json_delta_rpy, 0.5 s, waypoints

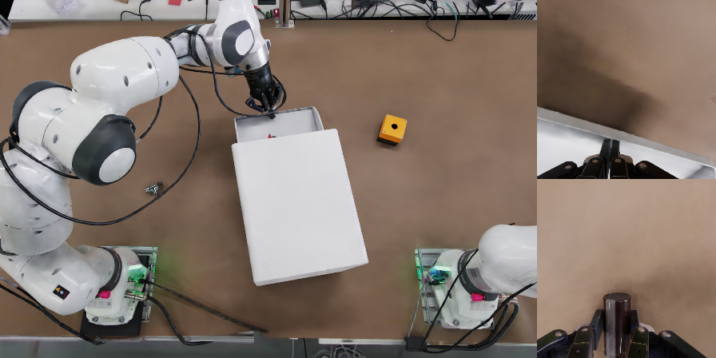R 129 -844 23, 3 1 -100, -58 -81 -3, 30. L 468 45 170, -40 -25 -88, 59 -81 -4, 1. Camera -43 38 1056, 32 2 -95, 0 -100 -2

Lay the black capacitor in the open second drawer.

{"right": {"position": {"x": -11.6, "y": -7.8, "z": -10.0}, "rotation": {"roll": -0.5, "pitch": 2.0, "yaw": 0.4}, "grip": 0.00}, "left": {"position": {"x": 74.5, "y": 5.1, "z": -11.0}, "rotation": {"roll": 9.2, "pitch": -8.1, "yaw": 14.5}}}
